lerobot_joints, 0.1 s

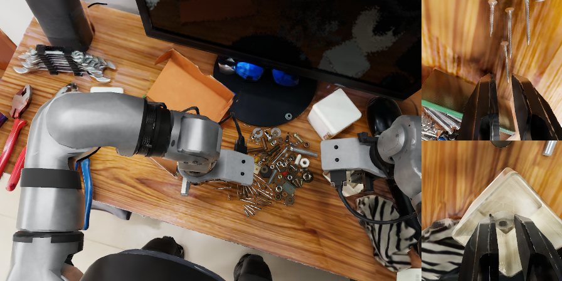R joints -81 -65 82 16 15 9 73, 300 -207 40, -8 7 -99, 97 23 -6, 17. L joints -105 35 -100 -6 -92 71 -2, 225 54 12, -3 1 -100, -99 -17 3, 14. Camera 110 -4 669, 27 8 -96, 28 -96 0
{"right_j1.pos": -81.0, "right_j2.pos": -64.5, "right_j3.pos": 82.4, "right_j4.pos": 16.3, "right_j5.pos": 14.6, "right_j6.pos": 8.6, "right_j7.pos": 72.6, "right_grip.pos": 21, "left_j1.pos": -104.6, "left_j2.pos": 34.7, "left_j3.pos": -99.6, "left_j4.pos": -6.3, "left_j5.pos": -92.4, "left_j6.pos": 70.9, "left_j7.pos": -2.0, "left_grip.pos": 17}

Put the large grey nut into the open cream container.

{"right_j1.pos": -80.4, "right_j2.pos": -62.9, "right_j3.pos": 82.4, "right_j4.pos": 18.4, "right_j5.pos": 13.8, "right_j6.pos": 8.3, "right_j7.pos": 69.8, "right_grip.pos": 37, "left_j1.pos": -103.1, "left_j2.pos": 35.4, "left_j3.pos": -99.6, "left_j4.pos": -7.8, "left_j5.pos": -92.8, "left_j6.pos": 70.0, "left_j7.pos": 1.5, "left_grip.pos": 0}
